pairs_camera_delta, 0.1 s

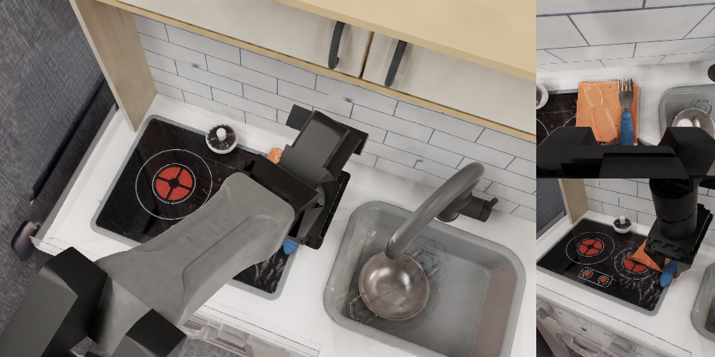R 39 66 773, 20 2 98, 90 39 -19, 33. Camera 824, 0 -40 -92

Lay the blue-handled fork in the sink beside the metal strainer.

position x=+0 y=+0 z=+0 rotation rx=+0.0 ry=+0.0 rz=-0.1 grip=-33
